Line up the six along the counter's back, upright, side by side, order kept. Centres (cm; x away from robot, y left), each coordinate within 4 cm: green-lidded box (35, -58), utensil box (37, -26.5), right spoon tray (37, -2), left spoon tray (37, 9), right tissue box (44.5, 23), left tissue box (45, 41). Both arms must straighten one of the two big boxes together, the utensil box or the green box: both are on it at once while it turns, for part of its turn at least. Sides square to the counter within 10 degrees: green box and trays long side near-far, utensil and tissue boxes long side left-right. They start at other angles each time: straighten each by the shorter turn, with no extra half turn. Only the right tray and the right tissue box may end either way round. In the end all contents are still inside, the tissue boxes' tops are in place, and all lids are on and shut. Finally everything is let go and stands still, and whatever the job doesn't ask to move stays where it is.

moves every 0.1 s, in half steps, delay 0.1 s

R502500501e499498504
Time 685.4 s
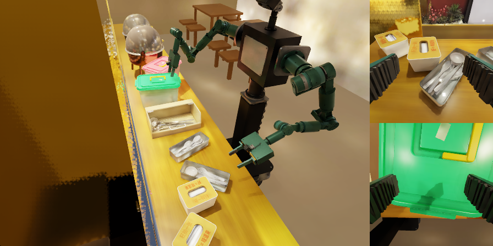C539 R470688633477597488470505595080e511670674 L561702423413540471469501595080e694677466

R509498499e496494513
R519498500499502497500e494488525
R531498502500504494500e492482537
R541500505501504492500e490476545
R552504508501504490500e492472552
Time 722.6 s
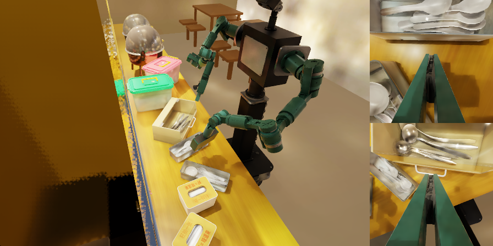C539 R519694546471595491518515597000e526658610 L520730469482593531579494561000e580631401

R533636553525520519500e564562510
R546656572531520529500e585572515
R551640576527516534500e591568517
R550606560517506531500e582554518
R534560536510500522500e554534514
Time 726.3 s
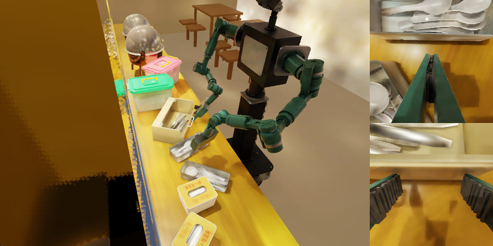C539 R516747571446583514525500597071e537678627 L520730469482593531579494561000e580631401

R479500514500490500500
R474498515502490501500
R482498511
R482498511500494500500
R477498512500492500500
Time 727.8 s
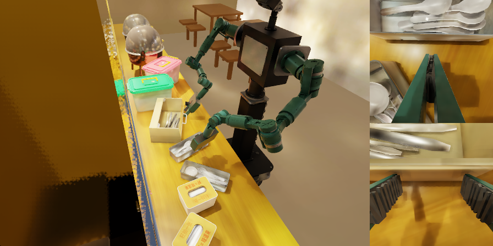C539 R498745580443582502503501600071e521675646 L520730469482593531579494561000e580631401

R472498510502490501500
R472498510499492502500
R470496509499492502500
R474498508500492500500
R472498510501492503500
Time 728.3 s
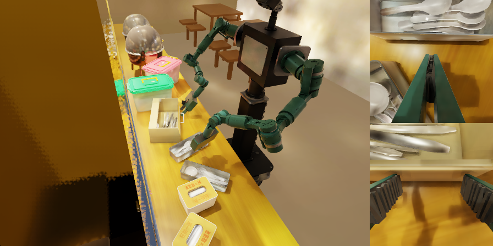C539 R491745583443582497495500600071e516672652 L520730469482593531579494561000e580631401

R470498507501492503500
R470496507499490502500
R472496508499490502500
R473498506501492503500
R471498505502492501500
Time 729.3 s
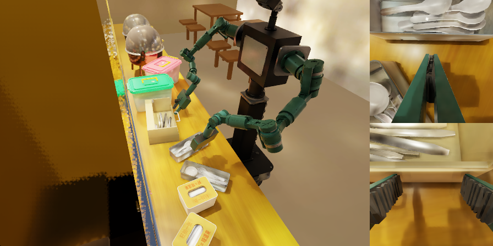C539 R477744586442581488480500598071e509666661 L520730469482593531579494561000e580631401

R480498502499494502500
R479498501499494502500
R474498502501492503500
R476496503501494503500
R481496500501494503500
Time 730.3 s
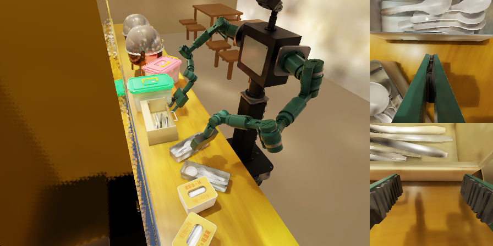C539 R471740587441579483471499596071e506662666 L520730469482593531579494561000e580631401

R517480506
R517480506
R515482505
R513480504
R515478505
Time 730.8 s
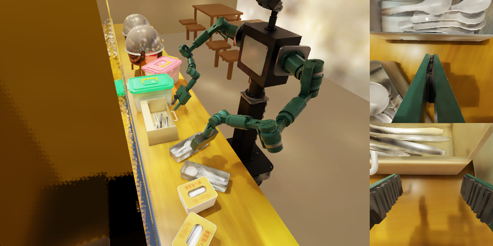C539 R476735588441579483471498596071e505661667 L520730469482593531579494561000e580631401

R515478505
R515478505
R515478505
R513478504
R511478504
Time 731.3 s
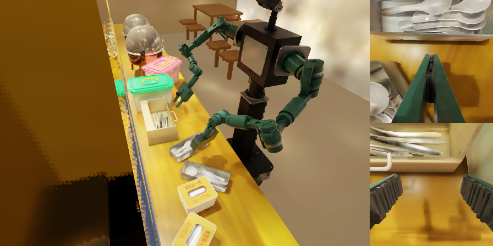C539 R480729590441579483471498596071e504659668 L520730469482593531579494561000e580631401

R511478504
R511476504
R513474504
R513474504
R511478504
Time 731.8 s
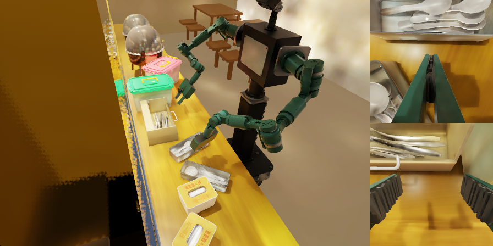C539 R484723591441579483471498596071e503658668 L520730469482593531579494561000e580631401

R506488502
Re494490500
Re494492498
hold
hold
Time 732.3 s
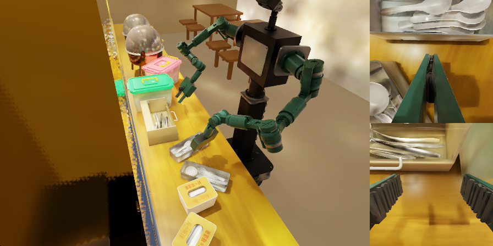C539 R485721591441579483471498596071e502656667 L520730469482593531579494561000e580631402

hold
L493528508500500500540
L488556517502500501540
L494538513500500500540
L494534513500500500540
L489550515500500500534
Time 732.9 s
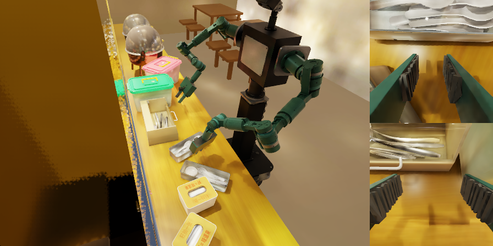C539 R485721591441579483471498596071e502656667 L519738472482593532579494562036e578635405

L489544520500500500522
L489528522500500500511
L487512519
L486500518
L484496518499506502500
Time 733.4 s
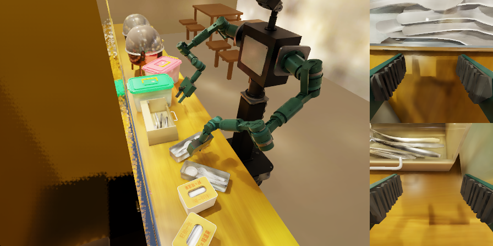C539 R485721591441579484471498596071e502656667 L515745477482593532579495561063e575640412

L482496517497512503500
L479496518496514505500
L476496524496516505500
L473498525494518504500
L474498529494520506500
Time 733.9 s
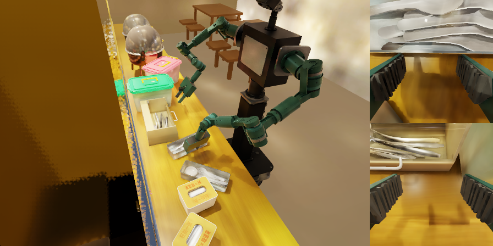C539 R485721591441579484471498596071e501656667 L510745481482594530586499551063e571639418

L479498525496516505500
L484500518497512503500
L499490496499506502500
L512478475
L514452464
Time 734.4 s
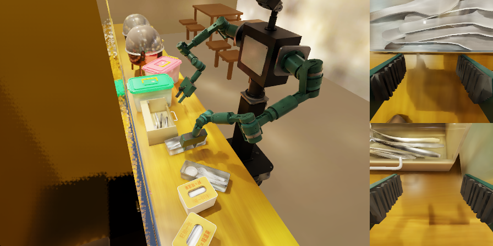C539 R485721591441579484471498596071e501656667 L507743484483594530591503542063e568638422

L511430466
L513438479499482502500
L518450491501466504500
L522474511503466505500
L528492530503466505500
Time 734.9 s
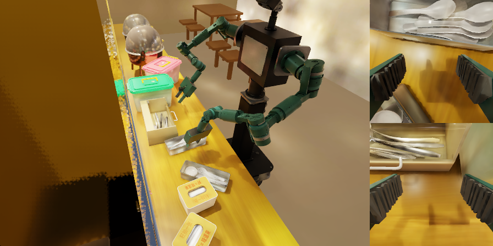C539 R485721591441579484471498596071e501656667 L511729479476593528582504557063e572632411

L534500538501466504500
L532502538501466504500
L533502540503466503500
L531502540503466503500
L531504540501466503500
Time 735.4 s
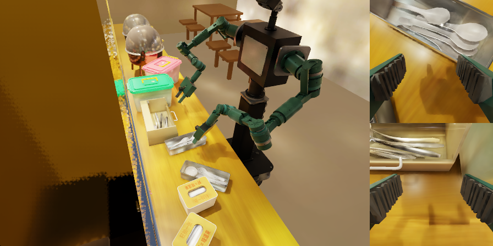C539 R485721591441579484471498596071e501656667 L519729489465592519557505582063e575641413

L533504540501464503500
L533502540503464505500
L533504540503466505500
L533504540503466503500
L533502540503464503500
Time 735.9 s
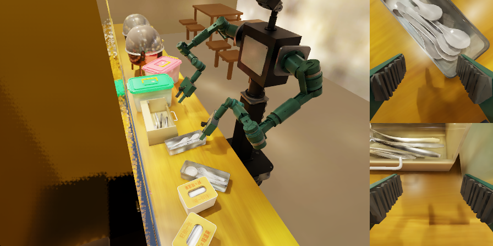C539 R485721591441579484471498596071e501656667 L528729499458590507526504597063e574653426

L533502540501464503500
L533502540501466503500
L533502540503466503500
L533502540503464503500
L532502538501468503500
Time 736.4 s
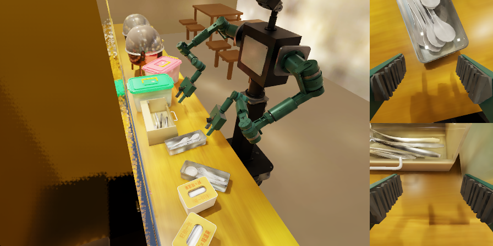C539 R485721591441579484471498596071e501656667 L537730510455589494491502600063e575663444

L527502532501474503500
L522500528502480501500
L512500514502490501500
L509500511502490501500
L511502512500488500500
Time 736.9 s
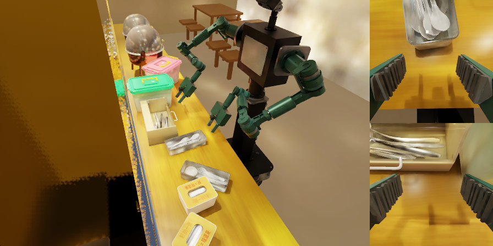C539 R485721591441579484471498596071e501656667 L542730516455588486471501596063e577668458

L510502514499490502500
L507500511501490503500
L508500509502492501500
L506500506500494500500
L506500508500494500500
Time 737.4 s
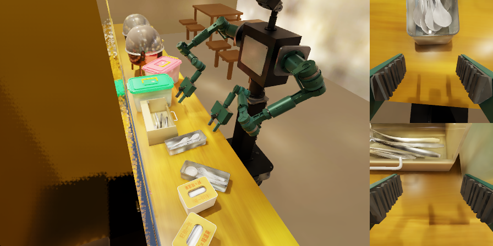C539 R485721591441579484471498596071e501656667 L544730519456588482463500593063e579670463

L506500508500494500500
L504500506
L503500503
hold
hold
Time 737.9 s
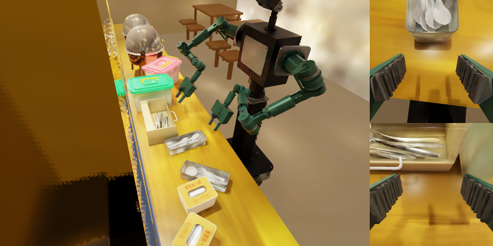C539 R485721591441579484471498596071e501656667 L545730520456588481460500592063e579670466

hold
L487526496500498500489
L472552489502496501489
L480540489500498500494
L482536492
L474550489
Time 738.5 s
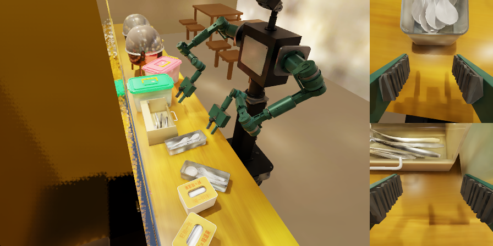C539 R485721591441579484471498596071e501656667 L541738518457588481458499591053e580671464

L475542488500498500500
L477528488
L478512489
L478502489
L478496491
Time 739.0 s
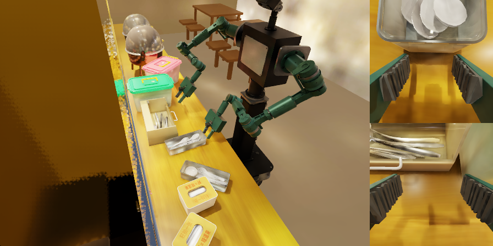C539 R485721591441579484471498596071e501656667 L535746516457588480458499591053e580671463

L480496489
L478496484500502500500
L472498482500504500500
L465498478498504499500
L459498476498504499500
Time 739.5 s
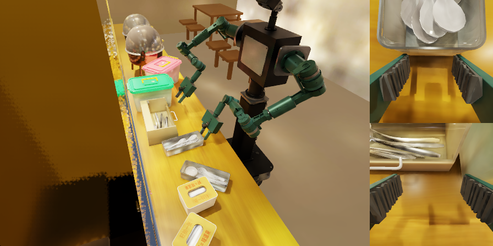C539 R485721591441579484471498596071e501656667 L529745512457588481460500591053e578669460

L454496474498504499500
L454498473498504499500
L452498472497504501500
L452498474497504501500
L453496476498504499500
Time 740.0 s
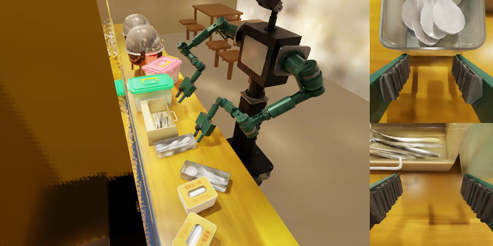C539 R485721591441579484471498596071e501656667 L517745506456588482463501593053e574665456

L456496475498504499500
L464498482500504500500
L470498484500504500500
L477500488
L482500490
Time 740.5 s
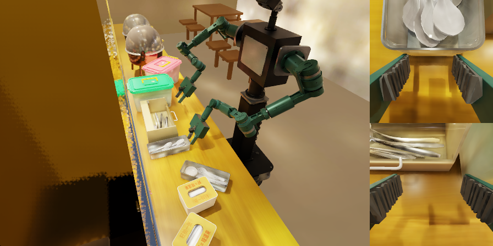C539 R485721591441579484471498596071e501656667 L507745501456588483467502594053e572662454

L506490500
L529480509
L536460512
L538440512
L547436492498508499500
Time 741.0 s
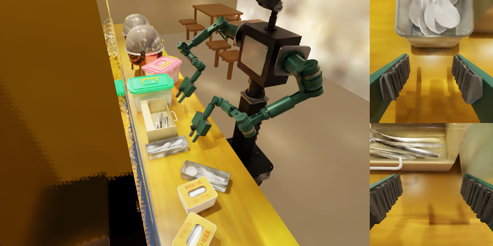C539 R485721591441579484471498596071e501656667 L512738502456588482467502594053e572661451

L554440471498516499500
L548468455498516499500
L536494440497512501500
L534502442498512499500
L537504438498512499500
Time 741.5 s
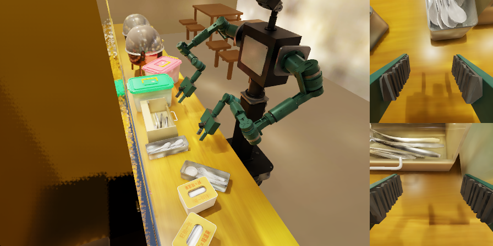C539 R485721591441579484471498596071e501656667 L523728492454588487479504598053e575659435

L537502438500512500500
L534502442498512499500
L534502442498512499500
L537502438498512499500
L537502438498510499500
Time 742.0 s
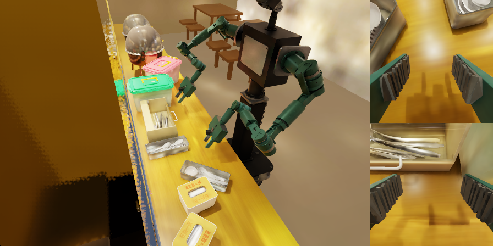C539 R485721591441579484471498596071e501656667 L533729477453588491491505599053e585657416

L536502440500512500500
L536502440500512500500
L534502440498510499500e567490442
L536502440498512499500e573488444
L538504441498512499500
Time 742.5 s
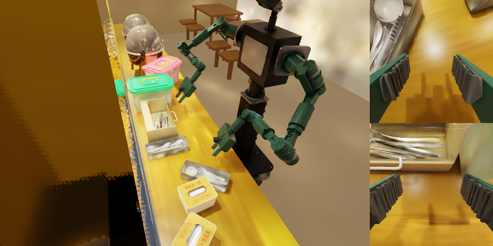C539 R485721591441579484471498596071e501656667 L543729461453588496502506600053e600653398

L536502442498512499500
L534500440498512499500
L537502438498512499500
L537502438498512499500e581466459
L537502438498512499500e581462463
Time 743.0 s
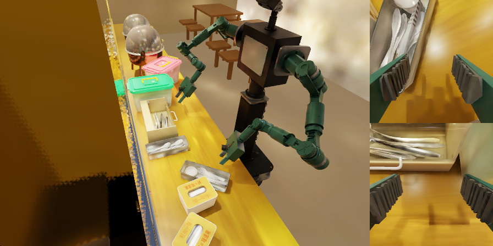C539 R485721591441579484471498596071e501656667 L552729446453588501515507599053e618644385

L541504440500510500500
L539502439498510499500
L536502442498512499500
L536502440498512499500
L535502444498512499500
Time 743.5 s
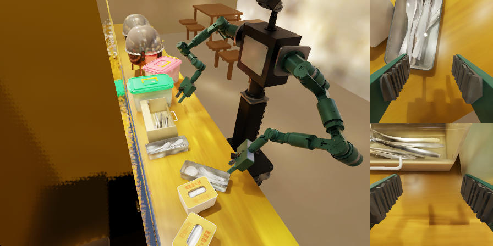C539 R485721591441579484471498596071e501656667 L562729431453588506526507596053e635632377

L522500465500506500500
L518500472500504500500
L518502470498506499500
L518502472498506499500
L513500479
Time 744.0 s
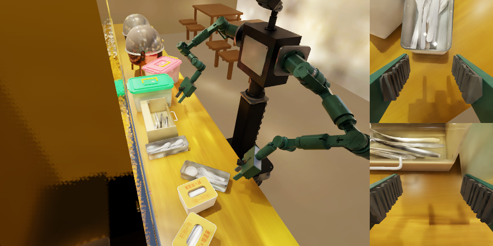C539 R485721591441579484471498596071e501656667 L567730421453588508532508594053e644622375

L510500482500504500500
L509500486
L508500488
L507500492500502500500
L505500491
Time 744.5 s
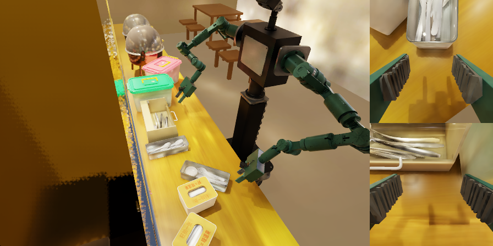C539 R485721591441579484471498596071e501656667 L570730417453588510534508594053e647618374

L505500491498502499500
L505500491
L504500493
hold
hold
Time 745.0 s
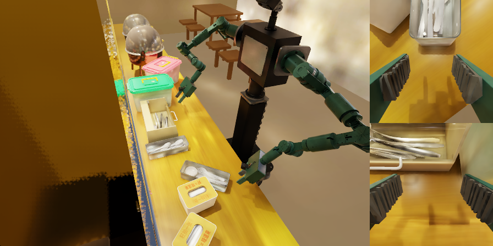C539 R485721591441579484471498596071e501656667 L571730416454588510536509593053e647618374

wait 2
L492528506501502498493
L482556511501502498493
L489540509
L488536511502502501500
L482552511
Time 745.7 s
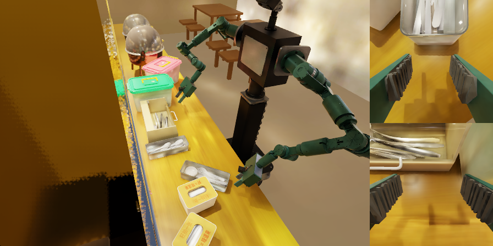C539 R485721591441579484471498596071e501656667 L568738416454588510536508593047e643624375

L479542514
L479526514
L477510512
L480502510
L478498510
